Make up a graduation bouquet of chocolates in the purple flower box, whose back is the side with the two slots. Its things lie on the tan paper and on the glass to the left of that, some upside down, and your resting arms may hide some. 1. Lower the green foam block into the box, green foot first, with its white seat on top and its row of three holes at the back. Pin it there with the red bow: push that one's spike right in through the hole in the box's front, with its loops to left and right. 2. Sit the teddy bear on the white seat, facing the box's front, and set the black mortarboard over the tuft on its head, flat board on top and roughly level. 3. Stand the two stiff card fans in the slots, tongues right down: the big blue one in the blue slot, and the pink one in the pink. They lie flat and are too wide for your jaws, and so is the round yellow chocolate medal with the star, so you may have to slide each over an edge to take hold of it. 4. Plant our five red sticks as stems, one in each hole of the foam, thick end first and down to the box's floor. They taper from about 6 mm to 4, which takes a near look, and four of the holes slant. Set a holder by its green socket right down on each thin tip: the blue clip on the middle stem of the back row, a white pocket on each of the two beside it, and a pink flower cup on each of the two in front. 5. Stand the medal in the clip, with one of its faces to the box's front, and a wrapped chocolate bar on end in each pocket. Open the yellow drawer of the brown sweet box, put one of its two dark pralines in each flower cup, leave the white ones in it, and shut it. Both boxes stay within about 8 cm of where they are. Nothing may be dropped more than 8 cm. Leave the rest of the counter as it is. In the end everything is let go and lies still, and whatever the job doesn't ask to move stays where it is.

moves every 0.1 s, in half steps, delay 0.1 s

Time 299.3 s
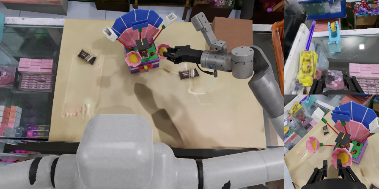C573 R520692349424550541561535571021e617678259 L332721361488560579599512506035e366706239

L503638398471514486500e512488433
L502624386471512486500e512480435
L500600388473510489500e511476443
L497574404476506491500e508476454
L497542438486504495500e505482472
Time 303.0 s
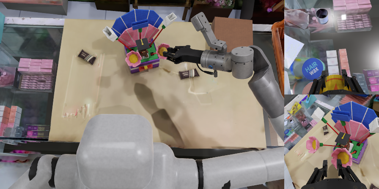C573 R520692349424550541561535571021e617678259 L332758308504578562600500493035e379702206

L498500472
L498500470
L497502474
L499500480
L501498484
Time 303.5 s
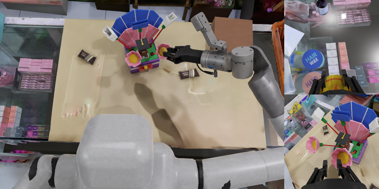C573 R520692349424550541561535571021e617678259 L331758302504578562600500493035e382701203

L500488492
L500480500
L500448504e496496502
L502420504e494486502
L500440506
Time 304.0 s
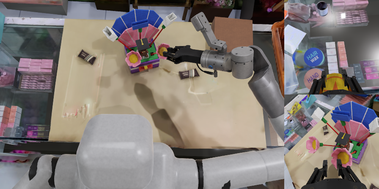C573 R520692349424550541561535571021e617678259 L331749301505579562600500493035e382700202

L500478504
hold
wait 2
L504500500500498496500e500500500
L506502496503494490500e504502496
L509508488507490482500e508504492
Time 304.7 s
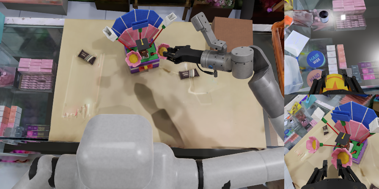C573 R520692349424550541561535571021e617678259 L332746301506578563600497494035e382699201

L511514481509484474500e515506487
L511516475510478468500e519508483
L513514473512474461500e523510481
L516512469514470455500e527512479
L514510465517466451500e531514478
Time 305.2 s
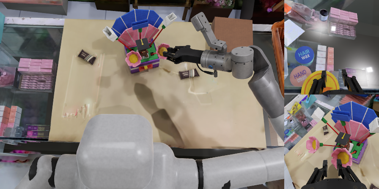C573 R520692349424550541561535571021e617678259 L336747296516566573593466510035e387701198

L510506462519464449500e535514476
L506504460521464447500e535514476
L504500458523464447500e537514478
L498496454523464445500e539514478
L495494452525464447500e539514480
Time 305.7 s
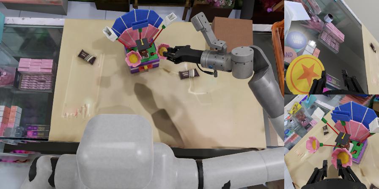C573 R520692349424550541561535571021e617678259 L339745288517540590560424523035e396704192

L489492449525464449500e541512480
L487492445525466453500e539512482
L483490443524468457500e537512484
L483492443524472461500e535510488
L483492447524474465500e531510490
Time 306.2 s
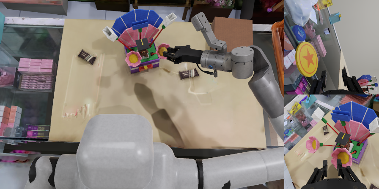C573 R520692349424550541561535571021e617678259 L335740275501513599519403513035e404706188

L484494453522478471500e526508491
L488500459515482479500e522506493
L492500468511488485500e516506495
L497502480507492490500e510504497
L498502492504496496500e504502498
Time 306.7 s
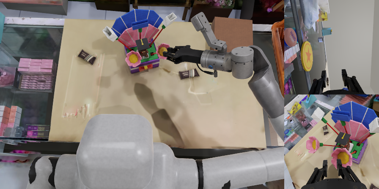C573 R520692349424550541561535571021e617678259 L331738266488500599501400500035e409708186

L500506498
hold
hold
hold
hold
hold
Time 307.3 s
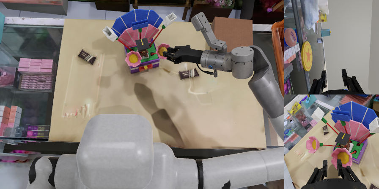C573 R520692349424550541561535571021e617678259 L331738266488500599500400500035e410708186

hold
hold
L500512500500500500488
L500524500500500500488
L500530500500500500492e480486503
L498530500e476480503
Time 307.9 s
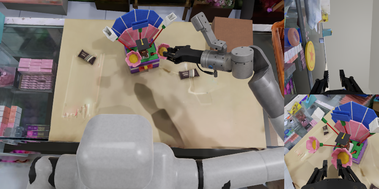C573 R520692349424550541561535571021e617678259 L331742266487498599501400498024e409709187

L502534498
L500534498
L500526498
L498526500
L498528502e483500509
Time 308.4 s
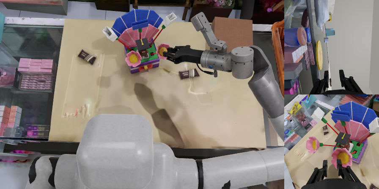C573 R520692349424550541561535571021e617678259 L331749265488500599501400500024e405709189

L498530504e481500509
L502532502
L500532502
L500530504
L497520514
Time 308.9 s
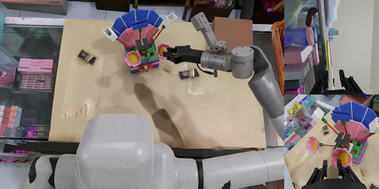C573 R520692349424550541561535571021e617678259 L331757266488500599501400500024e402711191

L497510524
L496504530
L498502532
L499500524
L497498524e488496505
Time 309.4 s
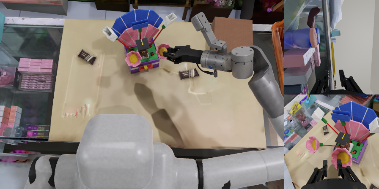C573 R520692349424550541561535571021e617678259 L331759272488500599500400500024e401713193

L497498528e486494505
L500502532
L501500524
L499498524
L499498524
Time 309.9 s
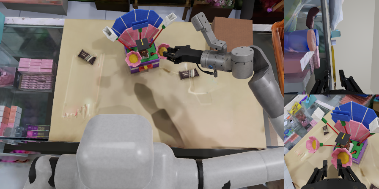C573 R520692349424550541561535571021e617678259 L330759278488500599500400500024e399713194

L499498520500500500485
L499498514500500500485
L500496508502500500482e490492501
L500496504502500500490e490492501
hold
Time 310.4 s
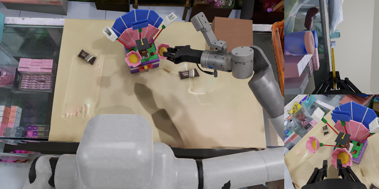C573 R520692349424550541561535571021e617678259 L329758281488499599500400499005e398713194

hold
hold
L500480502
L500460504500502500496
L506438538507510512496
L512432575515518523496
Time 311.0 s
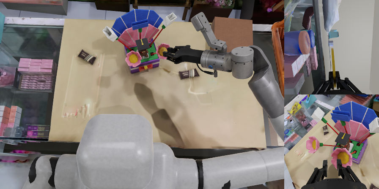C573 R520692349424550541561535571021e617678259 L330753283490498599503400499005e397711194

L509452561511514517496
L501480522506504506496
hold
hold
hold
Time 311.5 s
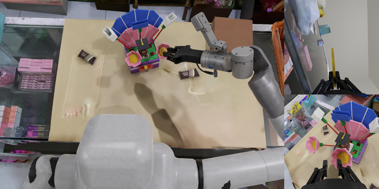C573 R520692349424550541561535571021e617678259 L331747291496492600510401493005e395713197

hold
L510470529510504501496e500510506
L541394592534516506496e497538526
L586290649561532513496e495570552
L624208647579540524496e494588574
L586302579553526519496e495554552
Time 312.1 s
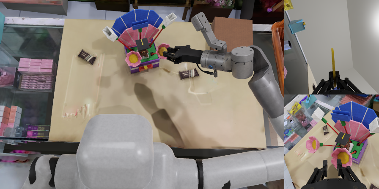C573 R520692349424550541561535571021e617678259 L345712314515459590514411457005e394721204

L592308535551522523496e495548554
L608298512553522525496e499550562
L600318495547520525496e497542556
L545424490519508511496e499518526
L510482497504502504496
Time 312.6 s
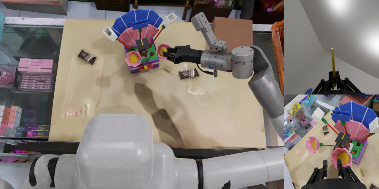C573 R520692349424550541561535571021e617678259 L365674317536436568518434427005e394732215

hold
hold
hold
L504502506e500502504
L511510519500502500496e501510514
L524522539500506500496e501518526
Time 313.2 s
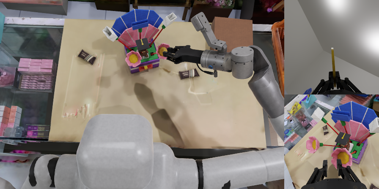C573 R520692349424550541561535571021e617678259 L366674318537436568518434427005e394733218

L539532560498508500496e502524540
L556536577498510502496e503530554
L577536592498512504496e504534566
L597532603500516506496e506534580
L620524611501520510496e505532592
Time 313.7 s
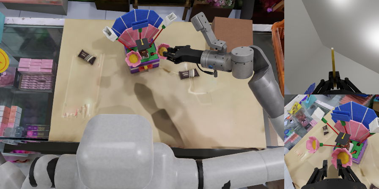C573 R520692349424550541561535571021e617678259 L382684338545440566514432428005e394739232

L638512612505522516496e505526602
L658500609507522522496e506518608
L675486600511522527496e508508613
L687478590512522531496e508498617
L692470574516522537496e508488619
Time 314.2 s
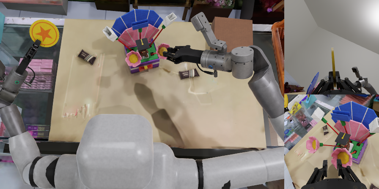C573 R520692349424550541561535571021e617678259 L422685365568449553515439422005e396743257

L691466558520520541496e508476617
L684462544524518543496e508466611
L675466531526514545496e506458604
L661470521528510546496e507452595
L644476512530508544496e505448584
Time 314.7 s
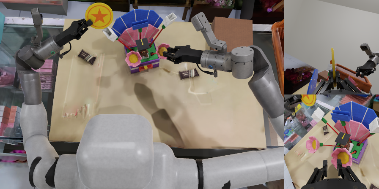C573 R520692349424550541561535571021e617678259 L466679376590473535525464410005e398735283

L624480507530508540496e506446574
L604484504526506537496e505448564
L584488502524502533496e503452550
L564492501521502525496e502460538
L544496500517502519496e503470526
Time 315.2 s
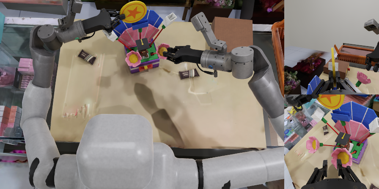C573 R520692349424550541561535571021e617678259 L491676377596495529528493404005e399725297

L524498501509500513496e501482516
L512498499e500492506
L504500500
hold
hold
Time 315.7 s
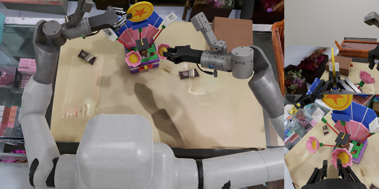C573 R520692349424550541561535571021e617678259 L494676378596499528528498404005e399721300

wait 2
L502502500500502498496
L500504502
L500506502498504498496
L500508502498506498496
L500504502
L500504502
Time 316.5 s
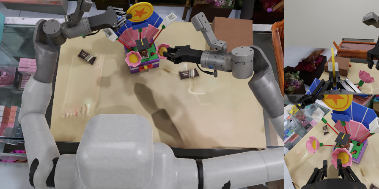C573 R520692349424550541561535571021e617678259 L493677378597498526526498403005e399721300

L500504500500504500496
L500508500
L500508502
L500506500
L500508500
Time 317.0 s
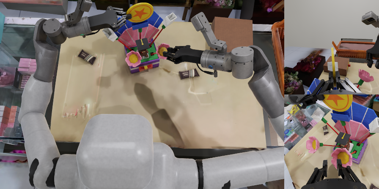C573 R520692349424550541561535571021e617678259 L493678378597497524524498403005e399721301

L500508500
L500510500
L500510500
L500510500
L500508500
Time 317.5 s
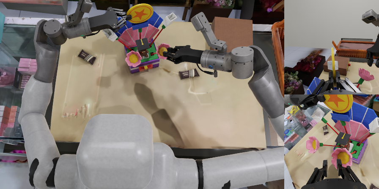C573 R520692349424550541561535571021e617678259 L493679378597497524524498403005e399721300

L500508500
L500510500
L500510500
L500510500
L500510500
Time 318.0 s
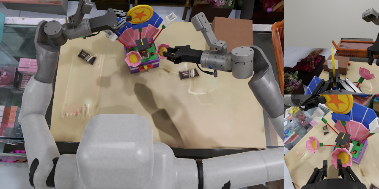C573 R520692349424550541561535571021e617678259 L493681378597497524524498403005e399722300

L500508500
L500506500
L500504500
L500504500
hold
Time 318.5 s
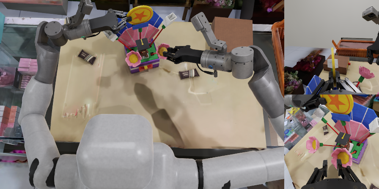C573 R520692349424550541561535571021e617678259 L493682378597497524524498403005e399722299

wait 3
L500508500
L500516500
L500516500
L500512500
L496506498498502500519
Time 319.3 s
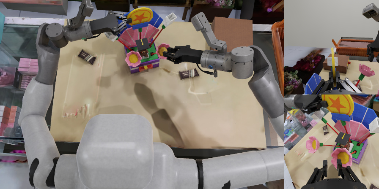C573 R520692349424550541561535571021e617678259 L493684378597497524524498403005e398723298

L494504498498502500519
L494500500500500500515
hold
L488498497
L480498495
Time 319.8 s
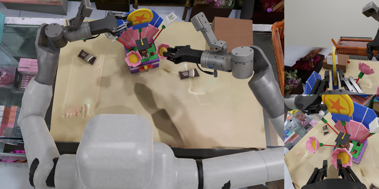C573 R520692349424550541561535571021e617678259 L492685378597498523523497403022e397723298

L474492497
L476486499
L478484501
L480484503
L484488501
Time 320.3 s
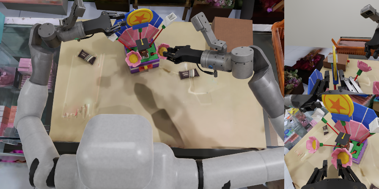C573 R520692349424550541561535571021e617678259 L486683377597498523523497403022e395721297

L481462515500500498530
L474434529500500500530
L483446523500500500520
L496476508500500500505
hold
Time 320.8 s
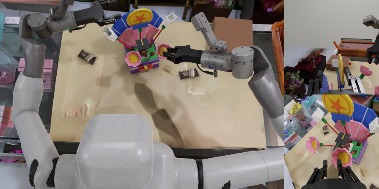C573 R520692349424550541561535571021e617678259 L482675381597498523523497403052e395716301

hold
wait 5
L504498498504500500500e500500500
L513494491510502507500e496488504
L525488479519506515500e489472509
L536480470527510521500e483456513
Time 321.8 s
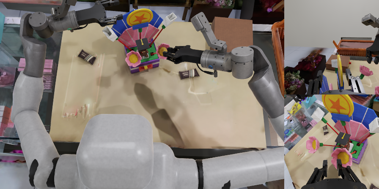C573 R520692349424550541561535571021e617678259 L485674379598501521521504402052e394713302

L542482460535512528500e479442515
L541488454540514534500e475432513
L537498450544514540500e474424509
L527508451548516543500e470416502
L515520453548518547500e468410494
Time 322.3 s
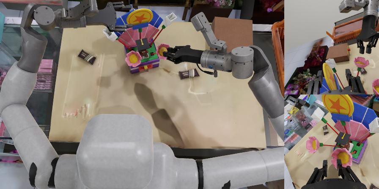C573 R520692349424550541561535571021e617678259 L495673368596524514502542409052e388697304

L496534460545516549500e467408486
L478542465543514550500e465412476
L457548472541514550500e466416466
L443548479537514548500e466422460
L429548484531512548500e468430454
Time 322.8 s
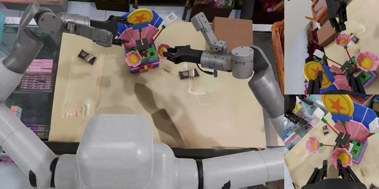C573 R520692349424550541561535571021e617678259 L488684360580557517467566432052e380677298

L419546488526510543500e471440450
L414542489522508539500e471450448
L414538489518506535500e475460449
L423532488514506531500e476470453
L431526488511504525500e480478457
